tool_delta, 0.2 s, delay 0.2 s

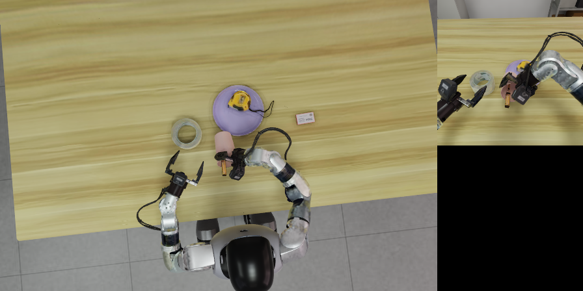R 26 1278 36, -57 82 -4, 81 55 -21, 74. L -96 1238 37, 41 12 90, -91 -3 41, 84. Camera 1412, 0 100 7, 100 0 0

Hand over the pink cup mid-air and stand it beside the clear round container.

R505490481516494537460 L500500500500500500500
